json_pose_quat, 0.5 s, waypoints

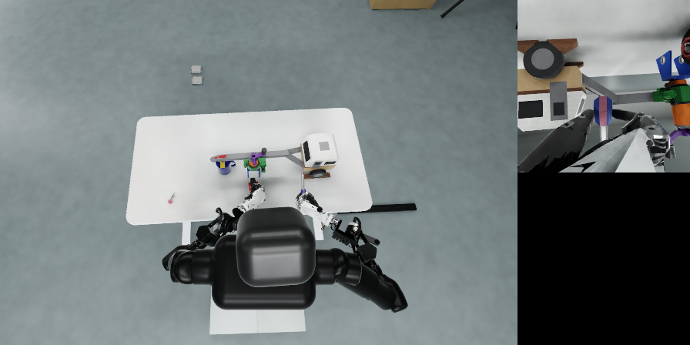R 300 -182 153, 87 17 -46, -15 99 8, 19, tips -17 121 198, -18 160 214, -29 117 165, -49 121 160, -70 124 156. L 331 29 59, 58 8 -81, 19 -98 4, 23, tips 19 108 206, 21 162 209, 30 114 158, 51 119 153, 72 125 149. Camera 2 26 1207, 35 -1 -94, 0 -100 1
{"right": {"position": [0.300, -0.182, 0.153], "rotation": [0.517, -0.045, 0.852, 0.072], "gripper": 0.019, "thumb": [-0.017, 0.121, 0.198], "index": [-0.018, 0.160, 0.214], "middle": [-0.029, 0.117, 0.165], "ring": [-0.049, 0.121, 0.160], "little": [-0.070, 0.124, 0.156]}, "left": {"position": [0.331, 0.029, 0.059], "rotation": [0.010, -0.947, -0.099, -0.307], "gripper": 0.023, "thumb": [0.019, 0.108, 0.206], "index": [0.021, 0.162, 0.209], "middle": [0.030, 0.114, 0.158], "ring": [0.051, 0.119, 0.153], "little": [0.072, 0.125, 0.149]}}

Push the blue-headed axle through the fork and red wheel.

{"right": {"position": [0.343, -0.130, 0.152], "rotation": [0.592, -0.310, 0.742, 0.054], "gripper": 0.000, "index": [-0.018, 0.161, 0.214]}, "left": {"position": [0.331, 0.028, 0.059], "rotation": [0.011, -0.946, -0.097, -0.308], "gripper": 0.000, "thumb": [0.019, 0.107, 0.206], "middle": [0.030, 0.114, 0.157]}}
